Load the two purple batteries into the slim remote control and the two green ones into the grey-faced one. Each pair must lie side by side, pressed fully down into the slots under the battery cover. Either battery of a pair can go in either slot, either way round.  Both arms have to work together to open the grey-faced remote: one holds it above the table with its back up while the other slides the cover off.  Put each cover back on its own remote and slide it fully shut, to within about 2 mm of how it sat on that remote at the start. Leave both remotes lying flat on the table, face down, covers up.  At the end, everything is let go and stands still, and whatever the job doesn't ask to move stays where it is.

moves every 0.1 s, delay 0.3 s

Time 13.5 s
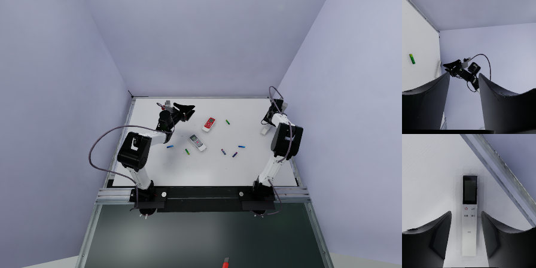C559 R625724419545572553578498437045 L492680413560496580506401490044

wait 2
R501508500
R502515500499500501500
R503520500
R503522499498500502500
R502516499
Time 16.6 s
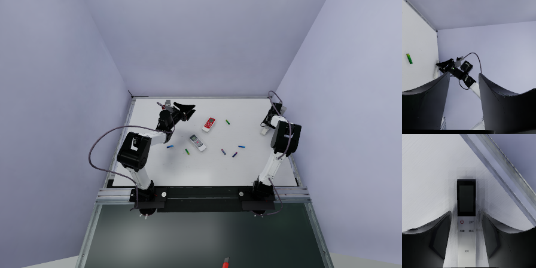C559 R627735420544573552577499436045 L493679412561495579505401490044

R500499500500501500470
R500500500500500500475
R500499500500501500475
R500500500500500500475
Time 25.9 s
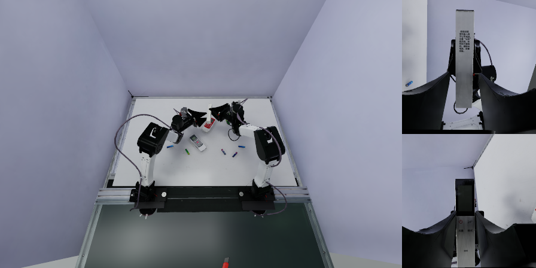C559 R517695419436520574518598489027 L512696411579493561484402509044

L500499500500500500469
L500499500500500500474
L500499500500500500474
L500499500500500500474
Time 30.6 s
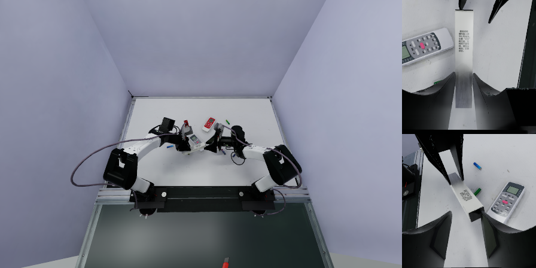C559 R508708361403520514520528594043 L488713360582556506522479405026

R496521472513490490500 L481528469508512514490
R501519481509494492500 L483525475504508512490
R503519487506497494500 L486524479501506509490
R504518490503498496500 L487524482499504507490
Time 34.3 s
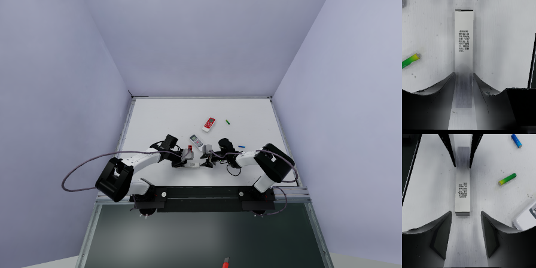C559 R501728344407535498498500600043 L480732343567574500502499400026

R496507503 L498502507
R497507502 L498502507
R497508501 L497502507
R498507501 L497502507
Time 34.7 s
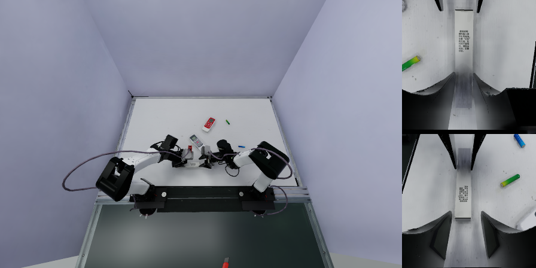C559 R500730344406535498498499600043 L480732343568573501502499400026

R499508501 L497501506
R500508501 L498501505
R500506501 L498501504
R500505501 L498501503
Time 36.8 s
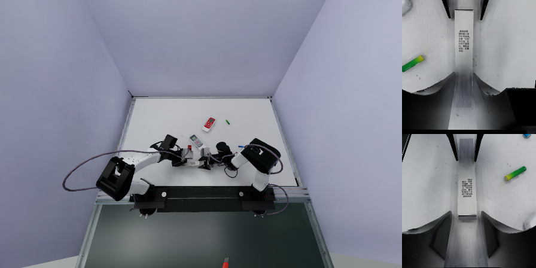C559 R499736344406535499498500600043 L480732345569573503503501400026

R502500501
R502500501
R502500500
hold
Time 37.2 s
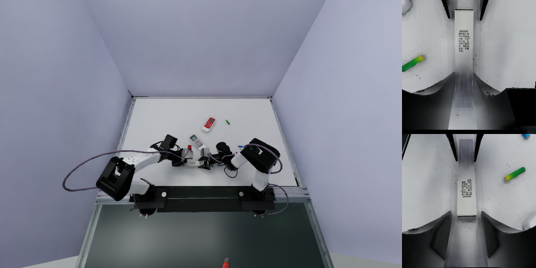C559 R499736344406534499498499600043 L480733345569573503503502400026

hold
hold
hold
hold
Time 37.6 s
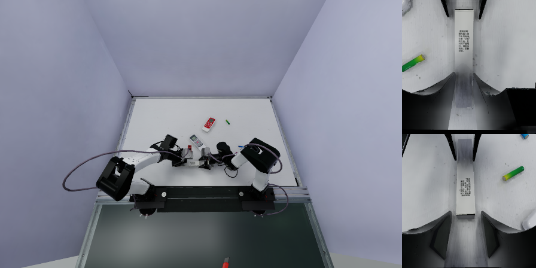C559 R499736344406534499499499600043 L480733345568573503503502400026

hold
hold
R500500500500500501495
R500500500500500501495
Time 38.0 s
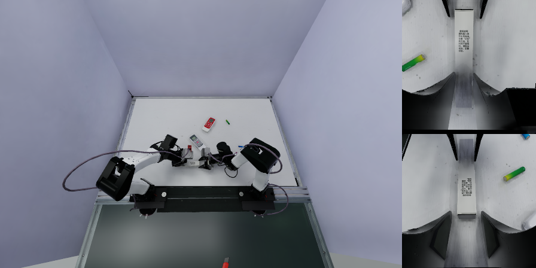C559 R499736344406534498498499600043 L480733345568573503503502400026

R500500500500500501495
R500500500500501500495
R500500501500501500495
R500500501500501500495
R500500501500501500495
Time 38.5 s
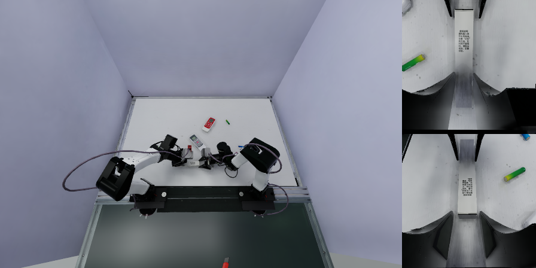C559 R499736344406533498497499600038 L480733345568573503503502400026

R500500501500501500495
R500500501500501500495
R500501500499500500495
R500501499499500500495
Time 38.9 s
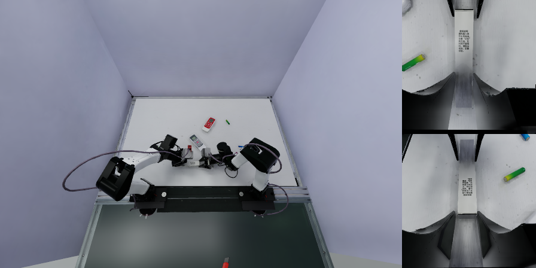C559 R499736344406533498498498600031 L480733345568573503503502400026

R500501499499500500495
R500501499499500500495
R500501498499499500495
R500501498499499499508 L496500499
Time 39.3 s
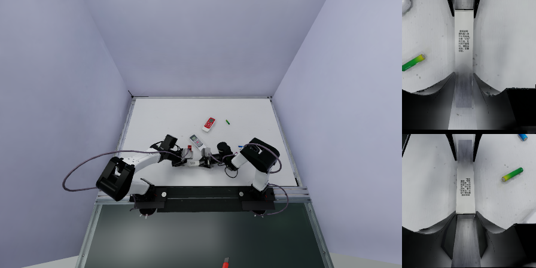C559 R499736345405533499498498600027 L480733345568573503503502400026

L492500500
L488500499
L484500499
R501502499 L482501499
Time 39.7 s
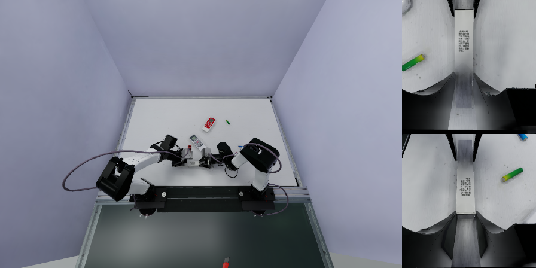C559 R499736345405532499498498600027 L480733345568573503503502400026

R502504499 L480501499
R504506499498501498500 L483502499499499502490
R506507498498501497500 L482503498499499503490
R506508498497502497500 L482503498498499504490
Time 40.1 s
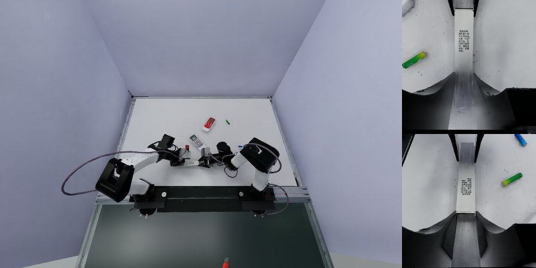C559 R498734345405531498497497600027 L478732345571570503501503400026

R503504500 L488500499
L490500500
L491500500
L491499500
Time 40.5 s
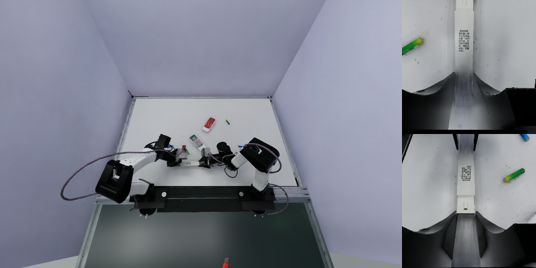C559 R499736344405533498498499600027 L473733345569572503502501400026

L493499500
L496499500
L498499500
hold
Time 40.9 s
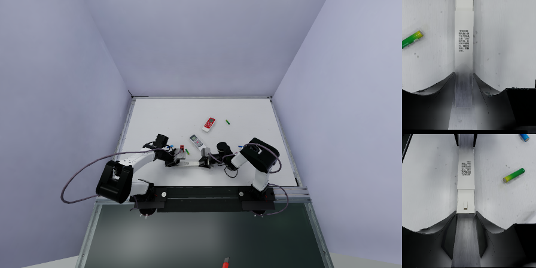C559 R499736344405532498498499600027 L470733345569572503502501400026

hold
hold
L499499501
L500499501
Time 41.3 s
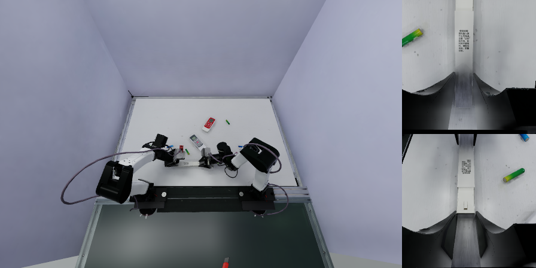C559 R499736344405532498498499600027 L469733345569572502502502400026

L500499501
L500499502
L500499502
L501499502
L502499501
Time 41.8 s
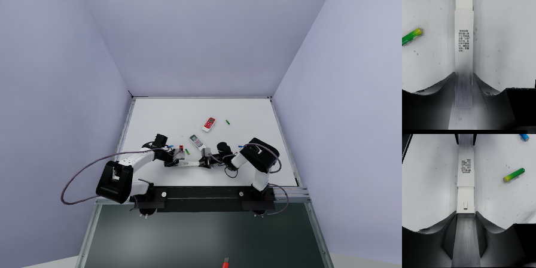C559 R499736344405532498498499600027 L469733344569572502502502400026

L502499502
L502499501
R500500500501500499490 L501494501
L501489500
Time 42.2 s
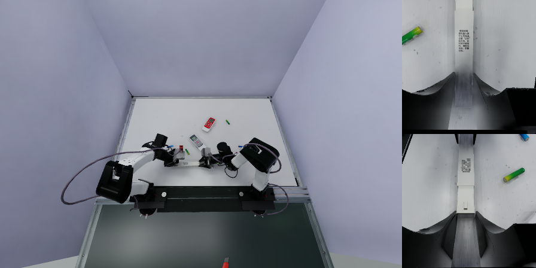C559 R499736344405532498498499600027 L469733344568573502502501400026

L501484500
L503480500
L504477500502500497490
L505475500502500496490
R500500500500500500527 L505480501502500496490
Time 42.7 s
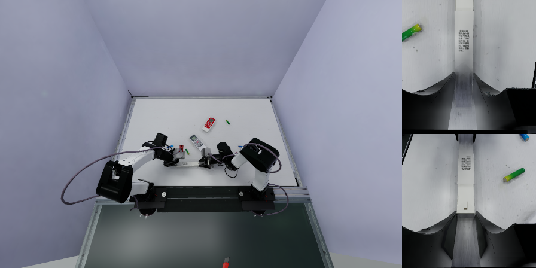C559 R499736344405532498498499600027 L468732344566575501502499400026

R500500500500500500527 L506484502502500496490
R500499500500499500521 L506489503502501496490
R500500498 L506490503503501496490
R500500497 L507490505504500496490
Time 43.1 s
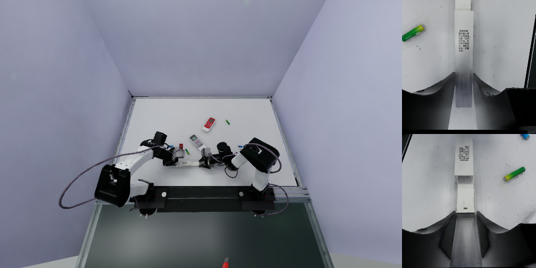C559 R499736344406533499499499600041 L467728344566575501503499400026

R499500497 L507489506504500495490
R499500498 L507490506504500495490
R500494498 L506487506503500496490
R500488498 L506485503502501496490
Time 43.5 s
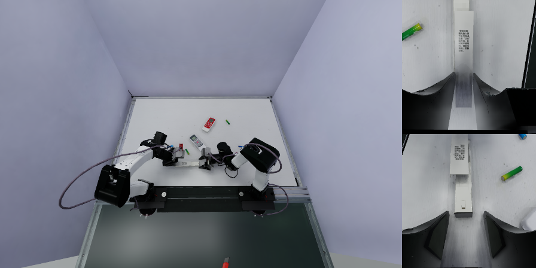C559 R499736345406533500499498600052 L467727343566576501503498400026

R500478498 L504479502501500497490
R498468500 L502475499
R499458503501504503500 L495473500497501498490
R499451507502509505500 L488473503496501499490
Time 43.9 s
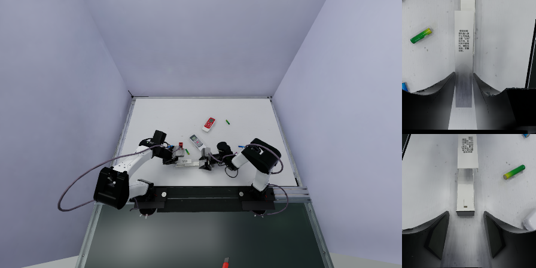C559 R500736344406535498498500600052 L468724346567574504503503400026

R503456512502516505477 L477484510495501499490
R508466514500522503477 L472496514495503499490
R508480512498519502483 L478505507494505499490
R509487511497519502500 L479511508495506499490
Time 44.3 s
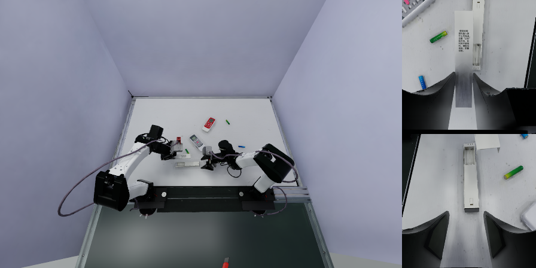C559 R503728342407537501502502600048 L466714350567573508506506400026

R507486512498520503500 L479512511498507498490
R508484512499520504500 L478514515498506498490
R507479513500521505500 L475519518499505498490
R507478516500521505500 L477520518499506497490
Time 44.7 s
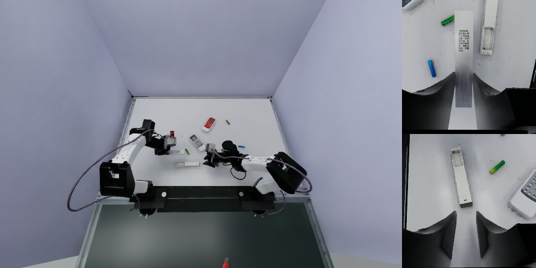C559 R507724344410541515519505598029 L457714356566575507507503400026

R507481515500521505500 L478521517499505497490
R510482515499523504500 L477523518499505497490
R512483514498525504500 L478525518500505497490
R509483514500522505500 L485520512500505497490
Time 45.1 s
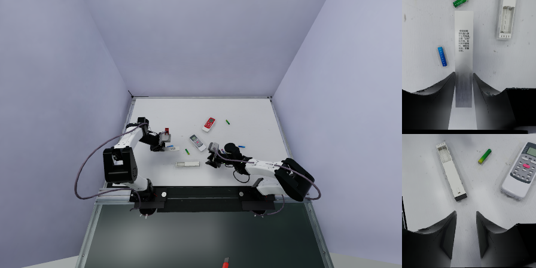C559 R512723345415544529535508593029 L448720364566575506506502400026

R511483515500524505500 L494513504499504497490
R513485516499526505500 L501506498500504498490
R516484517498529505500 L503502497500503498490
R518482518498531505500 L503502496499502498490
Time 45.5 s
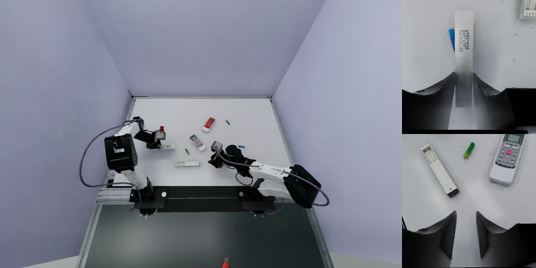C559 R516722345423547542552509585029 L440726371567574505505502400026

R519483519498532505500 L503502496499502498490
R518482519498533505500 L504502496499502498490
R517479521499534506500 L504502496499502498490
R515474522501534507500 L503502495498501498490
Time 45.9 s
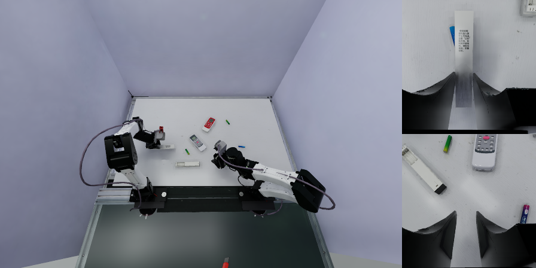C559 R522722346436553556570511571029 L439727371567574505504503400026

R514472524502534507500 L503502495498501498490
R514472523502534507500 L503502495497500498490
R514474523502534507500 L502501496
R515477521502534507500 L501501497
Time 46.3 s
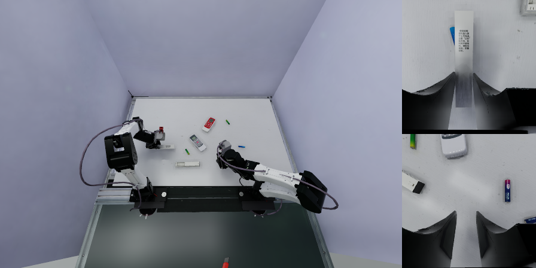C559 R530724347456560566587509549029 L439727371567574505503504400026

R517481521502535506500 L501500498
R518481521503535506500
R517481521503535506500
R517482521504534506500
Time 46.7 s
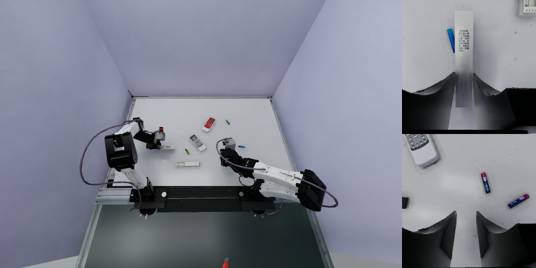C559 R536722350478565573597507523029 L440727370568573503503502400026

R517483520504534505500
R519485520504535504500
R519486520504535504500
R520488520505534504500
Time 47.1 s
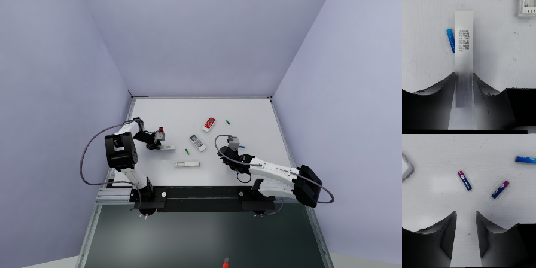C559 R542722351500569572600504496029 L440727370568573503503502400026

R520489520505534503500
R520491519505533502500
R518493520506532501500
R517495519507529501500
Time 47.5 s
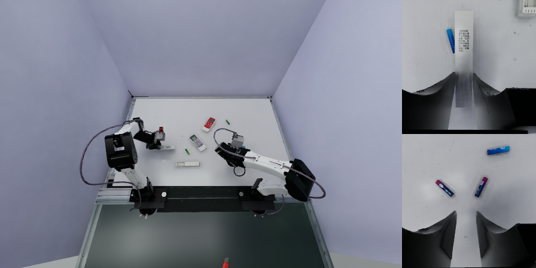C559 R549722353523573565594499467029 L440727370568573503503502400026

R513495518508524501500
R507496517509517502500
R501497518511512502500
R498498519511508503500
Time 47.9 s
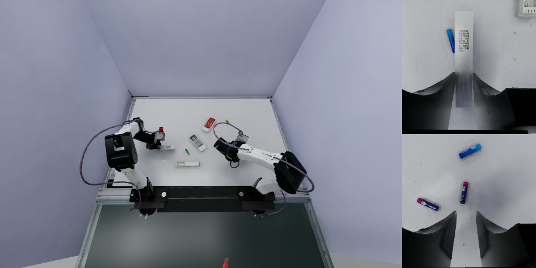C559 R555724355542575552582493443029 L440727370568573503503502400026

R497499519511507502500
R497500519511506502500
R497502519511506502500
R497501519511506502500
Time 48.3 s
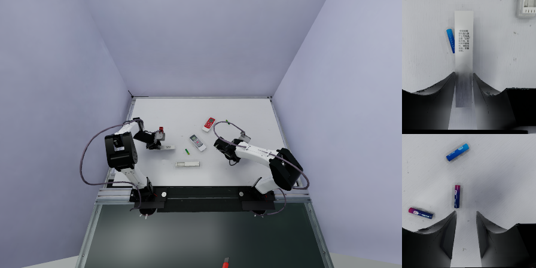C559 R557726354548575546576492436029 L440727370568573503503501400026

R496499519512505503500
R496498519512504503500
R496497519512503503500
R496496518511503502500
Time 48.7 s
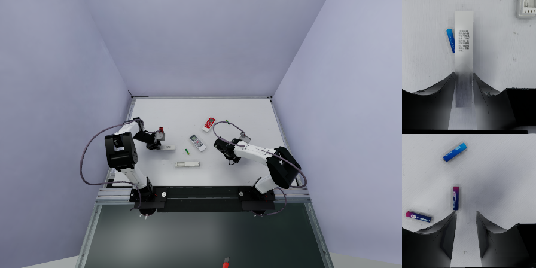C559 R558728355549575545574491433029 L440727370568573503503501400026

R497496518511503502500
R496495517511503502500
R497496516510503502500
R497497512508502501500
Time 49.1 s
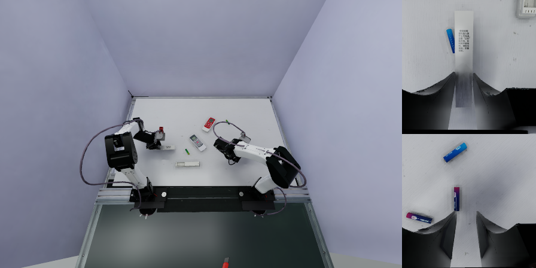C559 R558728355549575545574492433029 L440727370568573503503501400026

R498498508505501501500
R499499504
hold
hold
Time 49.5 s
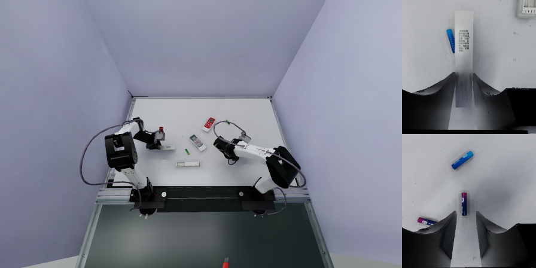C559 R557727359549572550572499431029 L440727370568573503503501400026

R501501498
R501501498
R501501498
hold
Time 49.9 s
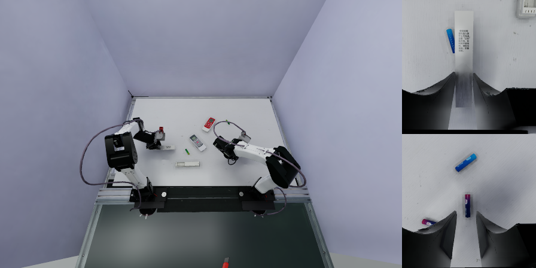C559 R557727360549571551572501431029 L440727370568573503503501400026

hold
R500505499
R500510500
R500514501
R499516502
R497511503
R496509503
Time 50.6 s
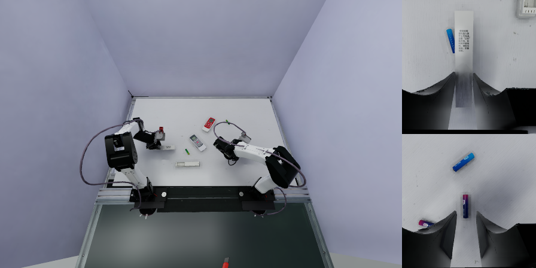C559 R557729359549571551572500430029 L440727370568573503503501400026

R496508504
R498508503
R498508502
R498508501
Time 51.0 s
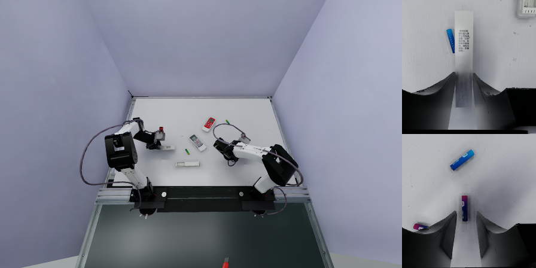C559 R557732360550571550571500430029 L440727370568573503503501400026

R497507501
R498507500
R497505501
R497504501
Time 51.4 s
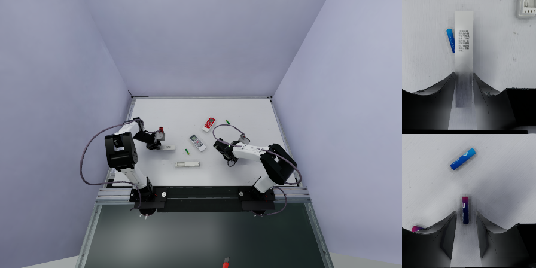C559 R558734360550571550571500430029 L440727370568573503503501400026

R497503501
R498502500
R498502500
R498502500
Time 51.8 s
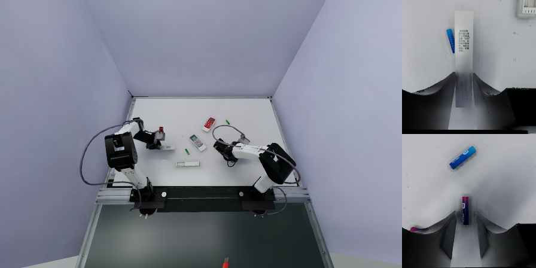C559 R557735360549571551571500430029 L440727370568573503503501400026

R498502500
R499501499
hold
hold
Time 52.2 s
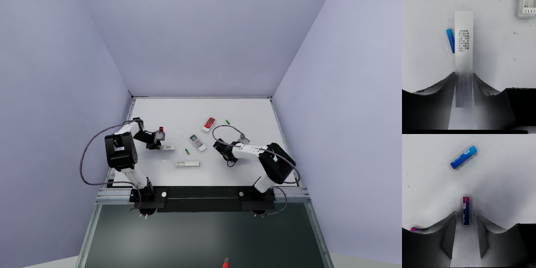C559 R557736360549571551572500430029 L440727370568573503503501400026

R499500499499499500472
R499500499499499500472
R499500499500499500483
R499500500500499501492
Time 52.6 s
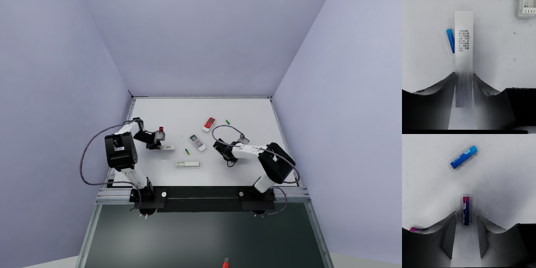C559 R557736360549571551572500430023 L440727370568573503503501400026

R499500500500500501492
R500500500500500501492
R499495499
R499489499
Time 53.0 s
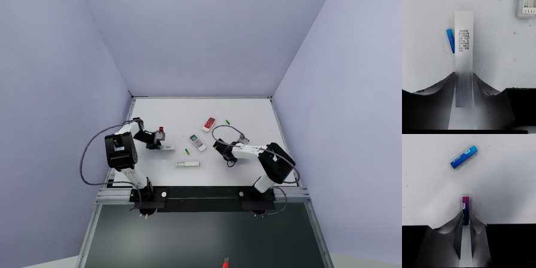C559 R557736360549571551572499431009 L440727370568573503503501400026

R499480499
R500471499
R490467498499493499492
R479465498498486499492
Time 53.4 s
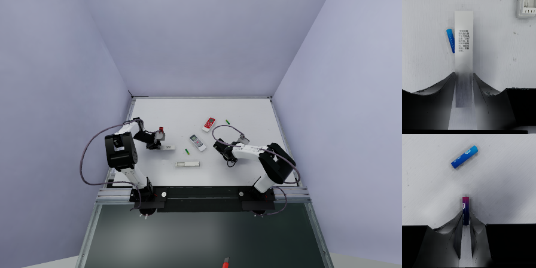C559 R557735360549571551573500431009 L440727370568573503503501400026

R471472495497479498492
R468477494496475497492
R467482494495474497492
R466483496496473497492
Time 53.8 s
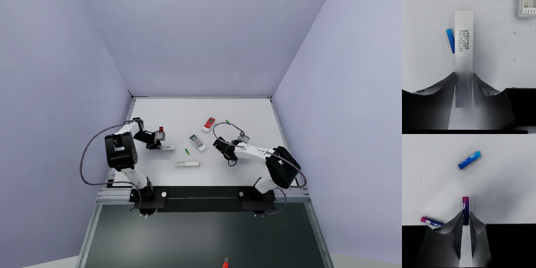C559 R554728360545571554577500436009 L440727370568573503503501400026

R463483498497473499492
R460483499498472500492
R458483500498472501492
R456483501499472502492
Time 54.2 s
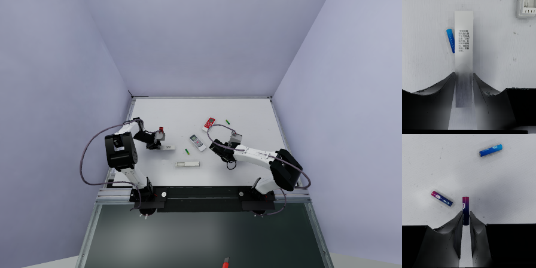C559 R547725356534573560590493458009 L440727370568573503503501400026

R455483501499472503492
R454483501499472503492
R453483501499471503492
R452483501499471504492
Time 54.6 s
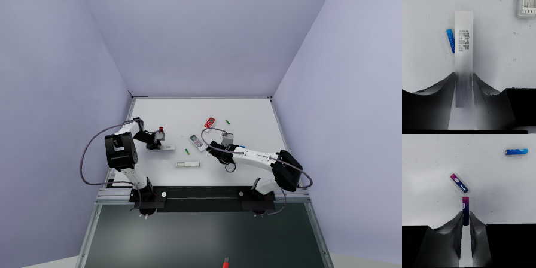C559 R539723354520575563598488484009 L440727370568573503503501400026

R452484500499471504492
R452486499498471503492
R450486499498471503492
R450488499498470503492
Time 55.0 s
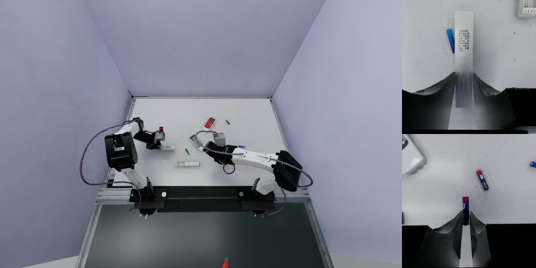C559 R530722352503577563599487510009 L440727370568573503503501400026

R450488498498470503492
R450488497498470503492
R449487497498470504492
R449487497498470504492
